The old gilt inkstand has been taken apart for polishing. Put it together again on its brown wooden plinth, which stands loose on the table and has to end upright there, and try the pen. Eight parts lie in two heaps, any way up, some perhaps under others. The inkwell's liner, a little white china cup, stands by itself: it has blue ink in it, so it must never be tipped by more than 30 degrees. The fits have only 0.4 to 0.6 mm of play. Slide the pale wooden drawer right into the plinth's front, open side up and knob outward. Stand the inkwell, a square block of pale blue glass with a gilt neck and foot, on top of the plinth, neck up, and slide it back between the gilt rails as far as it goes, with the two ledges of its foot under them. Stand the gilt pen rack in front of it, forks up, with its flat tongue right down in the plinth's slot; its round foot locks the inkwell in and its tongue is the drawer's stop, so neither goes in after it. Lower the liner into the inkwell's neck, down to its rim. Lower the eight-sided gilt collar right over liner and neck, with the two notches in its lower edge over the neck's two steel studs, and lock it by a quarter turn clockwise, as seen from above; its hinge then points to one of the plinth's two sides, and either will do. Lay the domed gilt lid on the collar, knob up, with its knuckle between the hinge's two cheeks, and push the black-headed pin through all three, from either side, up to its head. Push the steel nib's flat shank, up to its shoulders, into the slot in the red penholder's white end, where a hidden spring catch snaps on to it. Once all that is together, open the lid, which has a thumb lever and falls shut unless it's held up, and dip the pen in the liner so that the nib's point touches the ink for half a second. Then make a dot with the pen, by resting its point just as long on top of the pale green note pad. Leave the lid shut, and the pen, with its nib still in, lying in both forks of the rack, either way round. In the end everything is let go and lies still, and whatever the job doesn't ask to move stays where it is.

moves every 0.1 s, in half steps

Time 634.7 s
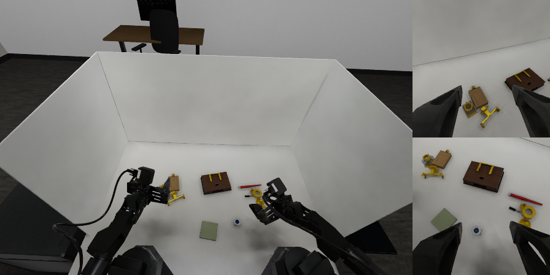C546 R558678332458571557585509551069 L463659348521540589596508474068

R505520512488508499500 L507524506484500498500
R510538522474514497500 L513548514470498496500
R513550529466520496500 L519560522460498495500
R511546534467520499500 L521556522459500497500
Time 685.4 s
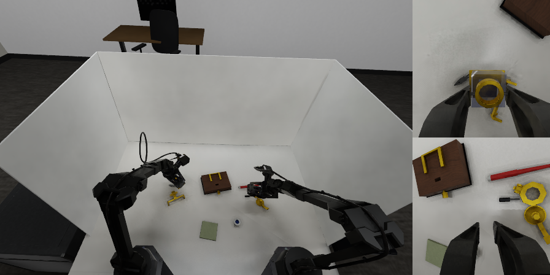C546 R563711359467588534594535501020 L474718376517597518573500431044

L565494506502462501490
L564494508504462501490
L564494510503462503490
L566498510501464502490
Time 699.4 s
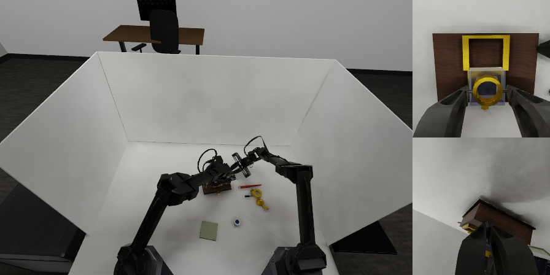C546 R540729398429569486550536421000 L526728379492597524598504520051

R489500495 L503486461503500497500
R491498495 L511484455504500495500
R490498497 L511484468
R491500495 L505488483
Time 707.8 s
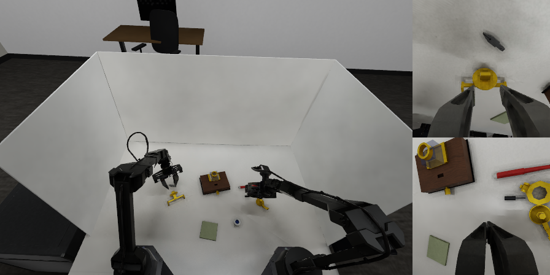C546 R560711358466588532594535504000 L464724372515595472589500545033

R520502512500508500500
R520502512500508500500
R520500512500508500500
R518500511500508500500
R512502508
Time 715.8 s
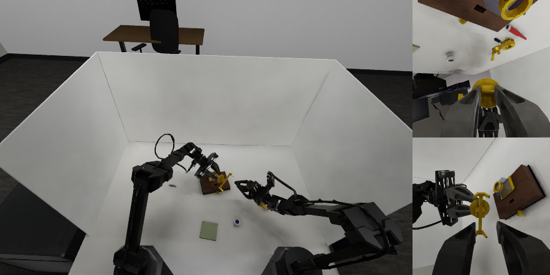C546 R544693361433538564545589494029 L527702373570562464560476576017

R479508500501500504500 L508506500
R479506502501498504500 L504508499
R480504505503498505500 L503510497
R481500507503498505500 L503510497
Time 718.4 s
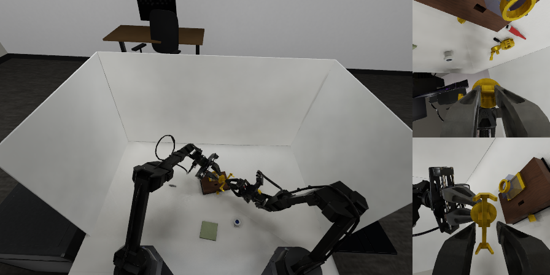C546 R533699367431535563540591494029 L527703373571560464559477577018

R487500515
R488502513
R488502511
R493500509
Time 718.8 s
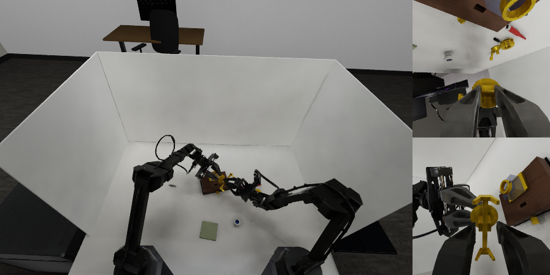C546 R532700368430535563540591494029 L527703373571560464559477577018

R496496507
R498496506
R500494506
R499496504
R499496504
R499496504
hold
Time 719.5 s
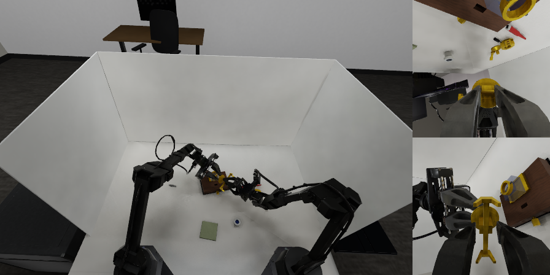C546 R531699369431534563540591495030 L527703373571560464559477577018

hold
hold
hold
R502498501500500500478
R500496500500500500478
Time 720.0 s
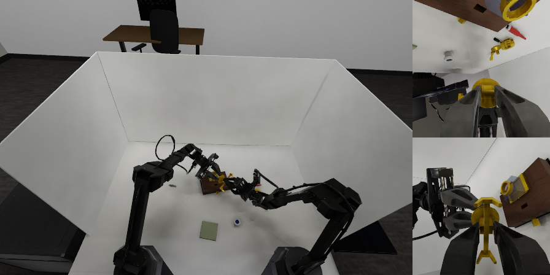C546 R531699369430534563540591495019 L527703373571561464559477577018

R502498501500500500489
R502500501500500500490
R502500501500500500490
R502498501500502500490
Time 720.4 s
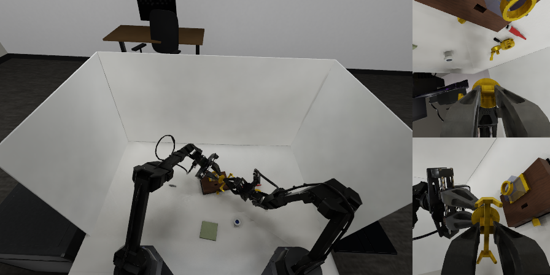C546 R531699369430534563540591495018 L527703373571561464559477577018

hold
hold
hold
hold
hold
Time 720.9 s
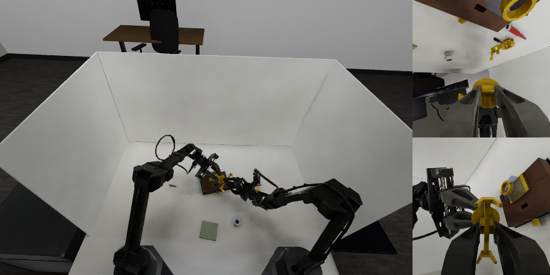C546 R531699369431535563541591495018 L527703373571560464559477577018

L499500502500500500514
L499500502500500500509
L502502501500500500506
hold
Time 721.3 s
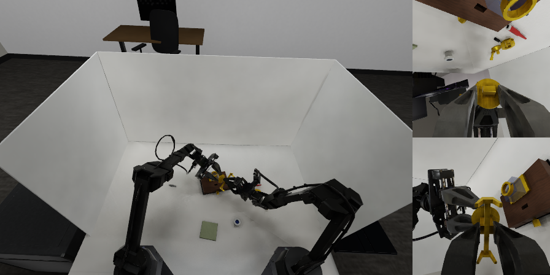C546 R531699369431534564540591494018 L527703373571560463559477577027

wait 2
L490490507
L475480514
L456460525
L438444536
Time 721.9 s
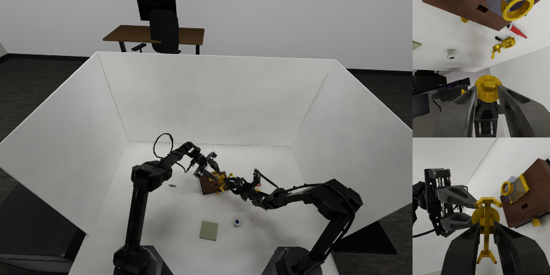C546 R531699369431534564540591495018 L523700374570560462560478577027

L452452530
L474470518
L492482506
L499484502
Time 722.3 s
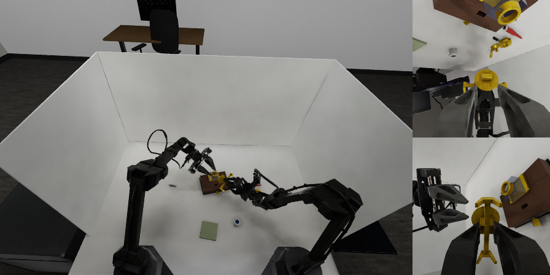C546 R531699369431534564541591495018 L519697377571560463559478577027

L499484502
L499490504
L499494502
hold
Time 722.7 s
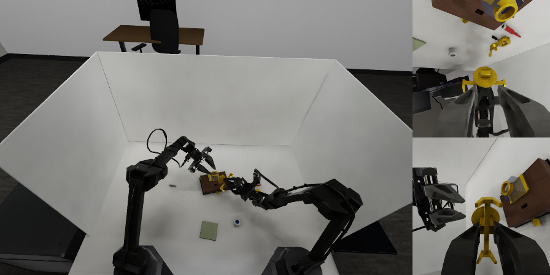C546 R531699369431534564541591495018 L519695377571560463559477577027

hold
hold
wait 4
R498504501487498511490 L481504495513508506500
R495508503475496522490 L460510489524514509500
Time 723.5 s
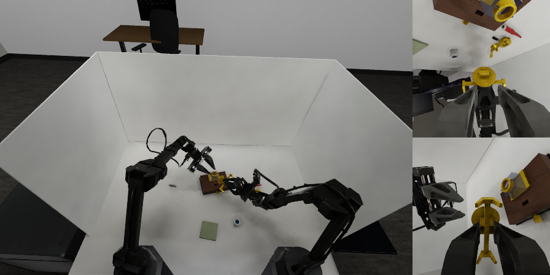C546 R531699368429535561537593490018 L517695377569563464562474574027

R497510510468494526490 L447516483532518511500
R496510513466492526490 L441522479532516513500
R494512513465490521490 L439522481532516513500
R491514510463490521490 L440526479531516515500
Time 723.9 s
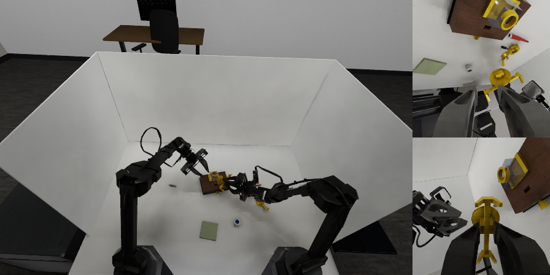C546 R530701369421535550522593470018 L508696374560575472572464559027

R491512510462490518490 L440528479533516516500
R493512510460488516490 L441526479533518516500
R495514511459486511490 L440526479531518515500
R495514511460486507490 L440526479531518515500
